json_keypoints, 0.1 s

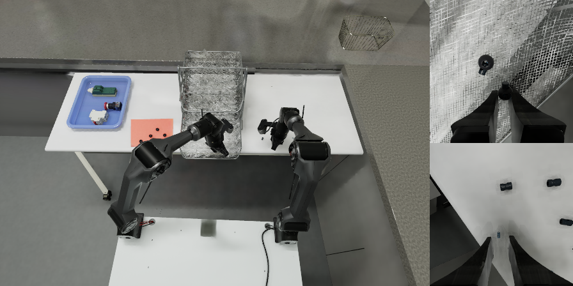R 370 -292 29, 1 1 -100, 91 -41 1, 17. L 312 -21 60, 5 -7 -100, -75 -66 1, 14. Camera -161 -27 978, 48 1 -88, 3 -100 0
{"right": {"points": [369.1, -293.1, 149.5, 353.4, -284.5, 29.4, 387.0, -299.8, 29.6]}, "left": {"points": [305.6, -12.4, 179.8, 299.1, -31.8, 60.4, 324.7, -9.3, 60.2]}}

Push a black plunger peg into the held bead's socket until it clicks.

{"right": {"points": [368.8, -293.0, 149.7, 353.7, -284.6, 29.5, 386.7, -299.6, 29.8]}, "left": {"points": [305.6, -12.4, 179.8, 294.0, -36.3, 60.4, 329.9, -4.9, 60.2]}}
